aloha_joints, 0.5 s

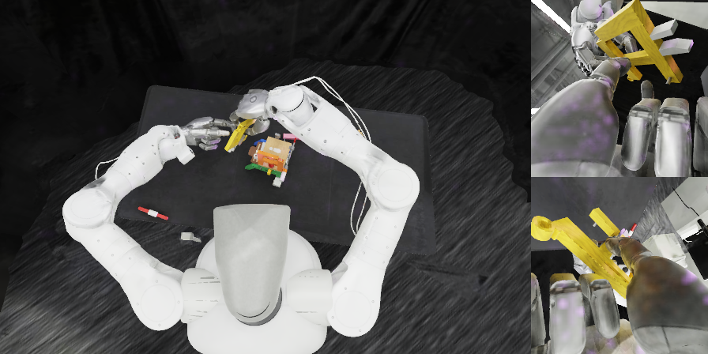R joints 108 -25 -12 76 -85 21 24, 484 52 359, -9 22 -97, -64 -76 -12, 9, tips -39 -86 194, -40 -102 194, -24 -78 98, -3 -82 92, 18 -87 80. L joints 102 -51 -36 82 18 37 2, 486 100 334, -30 -92 24, 60 -37 -71, 29, tips -45 74 197, -44 111 197, -25 75 101, -5 78 96, 15 80 86. Camera 42 -27 1288, 30 1 -96, 2 -100 -1
[1.785, -0.882, -0.628, 1.434, 0.312, 0.646, 0.036, 0.31, -0.045, 0.074, 0.197, -0.044, 0.111, 0.197, -0.025, 0.075, 0.101, -0.005, 0.078, 0.096, 0.015, 0.080, 0.086, 1.885, -0.428, -0.203, 1.327, -1.489, 0.367, 0.413, 0.10, -0.039, -0.086, 0.194, -0.040, -0.102, 0.194, -0.024, -0.078, 0.098, -0.003, -0.082, 0.092, 0.018, -0.087, 0.080]

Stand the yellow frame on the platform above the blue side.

[1.784, -0.884, -0.628, 1.434, 0.310, 0.646, 0.037, 0.34, -0.045, 0.074, 0.197, -0.044, 0.110, 0.197, -0.025, 0.075, 0.101, -0.005, 0.078, 0.096, 0.015, 0.081, 0.086, 1.906, -0.437, -0.187, 1.319, -1.464, 0.398, 0.410, 0.00, -0.040, -0.086, 0.194, -0.040, -0.102, 0.194, -0.024, -0.078, 0.098, -0.003, -0.082, 0.092, 0.018, -0.087, 0.080]
